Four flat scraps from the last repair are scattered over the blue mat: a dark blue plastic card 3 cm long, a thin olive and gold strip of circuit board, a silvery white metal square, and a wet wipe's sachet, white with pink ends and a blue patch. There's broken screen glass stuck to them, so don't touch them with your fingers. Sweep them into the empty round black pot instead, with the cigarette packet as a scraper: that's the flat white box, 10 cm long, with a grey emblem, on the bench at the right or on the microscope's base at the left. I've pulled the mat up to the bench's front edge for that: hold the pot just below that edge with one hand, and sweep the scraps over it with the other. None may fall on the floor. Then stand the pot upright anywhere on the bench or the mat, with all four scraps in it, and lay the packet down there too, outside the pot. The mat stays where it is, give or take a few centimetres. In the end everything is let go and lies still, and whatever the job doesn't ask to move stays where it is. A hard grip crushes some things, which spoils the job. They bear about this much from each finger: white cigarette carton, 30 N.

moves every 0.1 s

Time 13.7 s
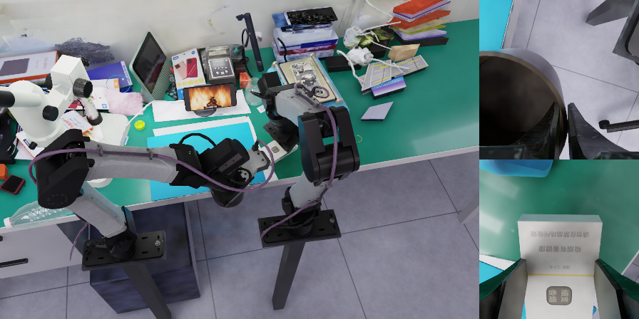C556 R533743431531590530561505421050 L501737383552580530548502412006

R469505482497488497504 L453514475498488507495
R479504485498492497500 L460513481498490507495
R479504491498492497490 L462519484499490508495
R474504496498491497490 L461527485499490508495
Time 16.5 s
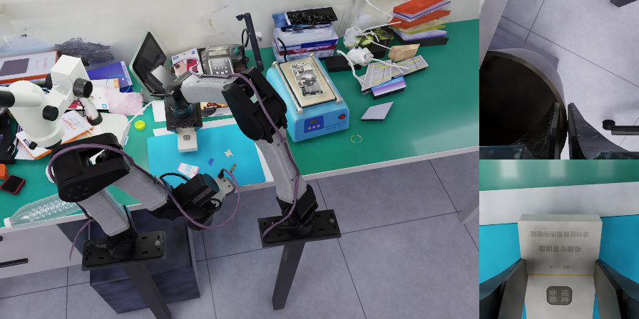C556 R461748449494589545599500512050 L482770384543582537561504420006

R491516497499497501490 L494505497499501503495
R492516498 L496503497
R493518497 L497502498
R495519496 L497502498
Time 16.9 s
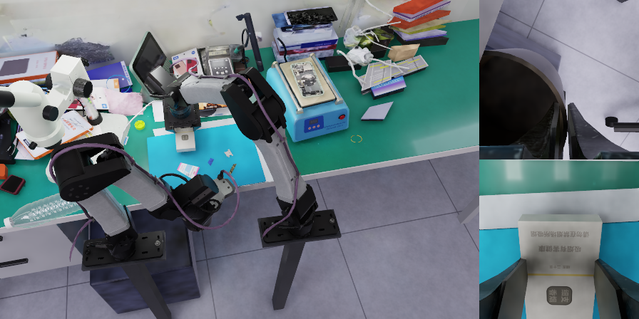C556 R459749450492588546599502513050 L480771383542583536560505420006

R497521494498498499490 L498501498
R499523493497498499490 L498501499
R500522493497498499490 L498501499
R500521492497498498490 L498501499
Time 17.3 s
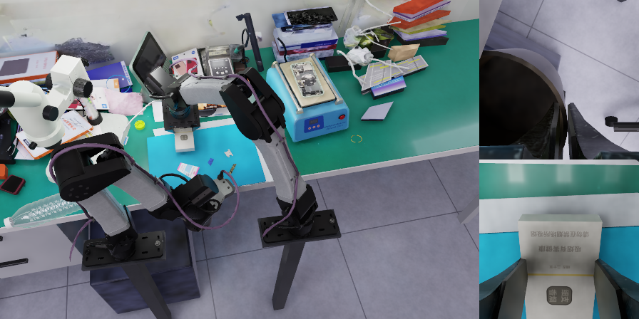C556 R459750451492588547599502514050 L480771383542583536560505420006

R501521492497498498490 L498501499
R501520492497498498490 L498501499
R501520492497498498490 L498501499
R501520492497498498504
R501517493497499498500
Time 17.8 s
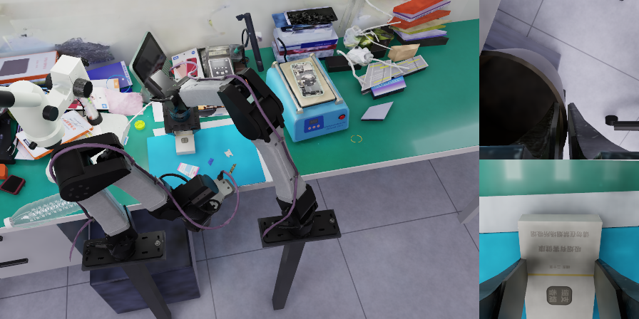C556 R459752450492588546599501514050 L480771383542583536560505420006

R500510495498499499490
R500506496
R500506496
R500506496498500500504
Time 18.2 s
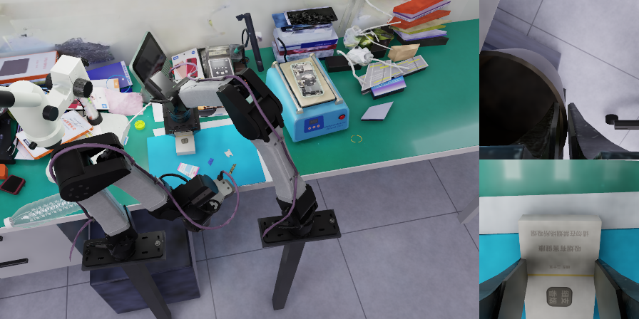C556 R459753450492589546599501515050 L480771383541584536560505420006

R500505496
R501504496499500500490
R501503494501500500490
R502502492
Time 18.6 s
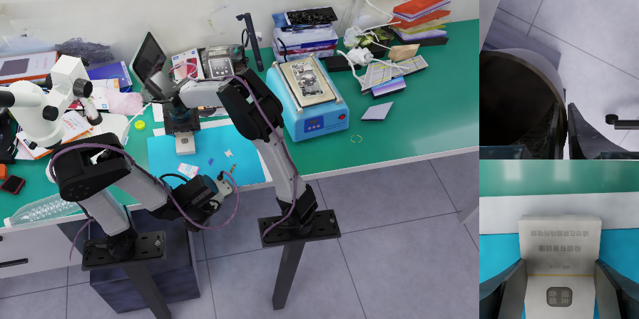C556 R459753450492588547599501515050 L480771383541584536560505420006

R503502487501500499504
R505502482
R507503474499500497490
R508503467498500497490
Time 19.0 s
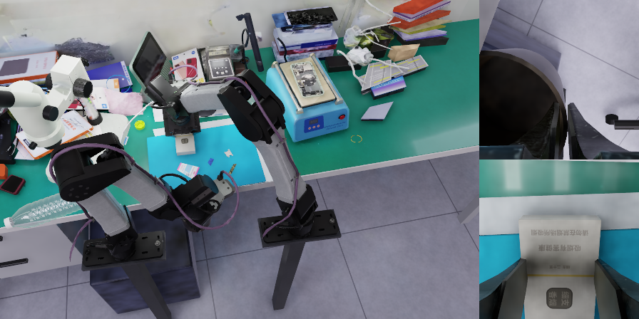C556 R459753450492585552599501515050 L480771383541584536560505420006

R510503458496500497490
R512503453494500496504
R514503452492500496500
R516503453492501496490
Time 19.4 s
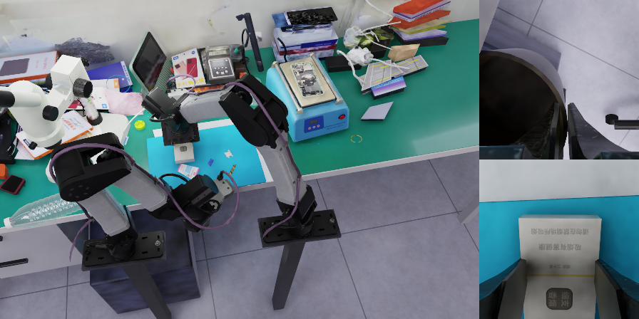C556 R459753441491584554599501516050 L480771383541584536560505420006

R518503453492501496490
R518503453492501496490
R519502454492502496490
R520502455492502495490
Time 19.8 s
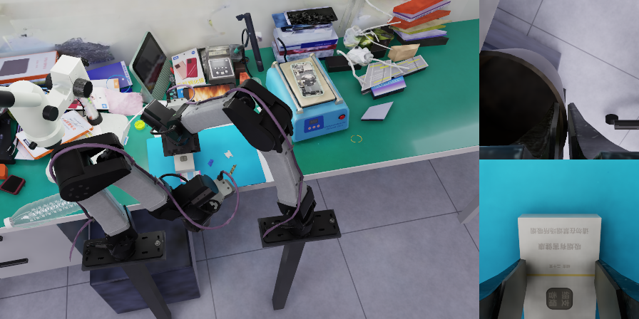C556 R459754432490584554599501517050 L480771383541584536560505420006

R521502455492502495490
R522502455492502495490
R523502455492503495504
R524502455492503495490
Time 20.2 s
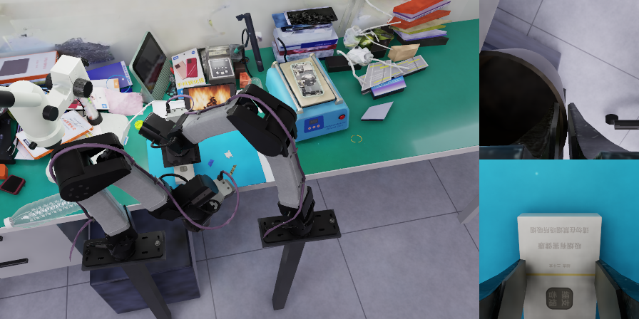C556 R460754423489584554598501518050 L480771383541584536560505420006

R524500458492503495493
R524499460492503495493
R521494467492504496493
R518490474493504497490
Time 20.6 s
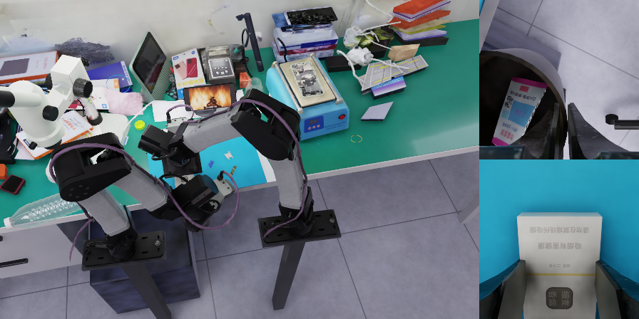C556 R461754414489585552598501518050 L480771383541584536560505420006

R517486492494503498490
R516482509495503500490
R517482526497502500504 L503500501
R519482540 L505500501
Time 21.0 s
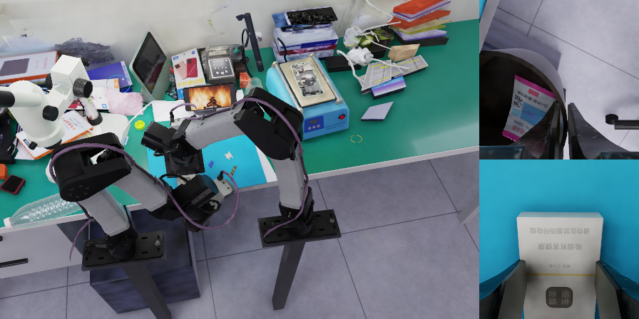C556 R464754415490588546599502517050 L480772383541584536560505420006

R517481548502501500490 L507500501
R509481536503499501490 L507498502
R504480538504498502490 L512497503
R501480544505498503504 L516495504
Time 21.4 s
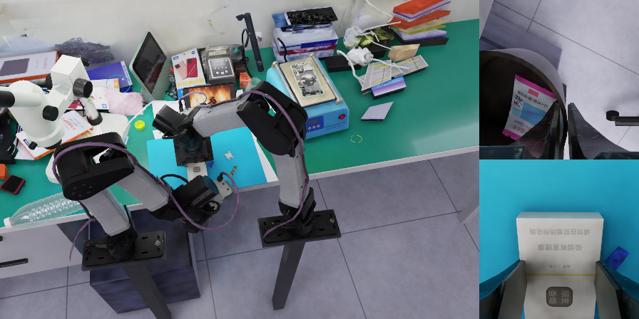C556 R470754424493589544598499517050 L479773383540585535560505420006

R502479555505499503500 L519495504
R499481547505499503490 L519494505501500497495
R498483545505497503490 L519494504
R499484545505497503490 L519495505
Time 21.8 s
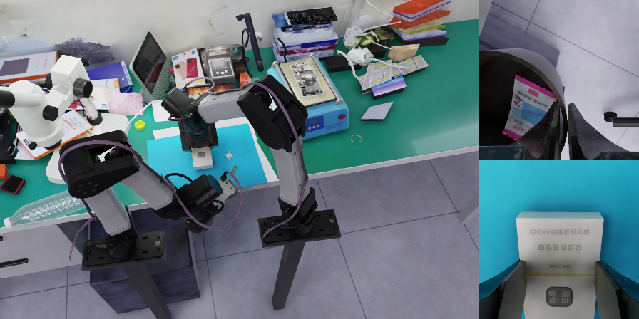C556 R472753436493589545598499518050 L482773383540585535560504420006

R499483548505497503504 L520495505
R500482544505499504500 L518495505
R499484538505499503490 L519495505
R497487533505498503490 L521495505
